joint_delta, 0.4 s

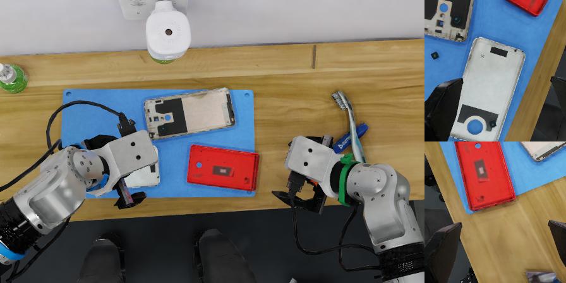R joints -12 -46 14 3 2 19 61, 244 -160 70, 20 59 -78, 94 -34 -2, 79. L joints -40 43 -47 -12 -15 59 -38, 238 86 65, 14 -41 -90, -91 -41 5, 79. Camera 144 9 864, 18 -6 -98, 1 -100 6

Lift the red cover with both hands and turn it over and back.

R441539570542463472507501 L432442434611534356441501
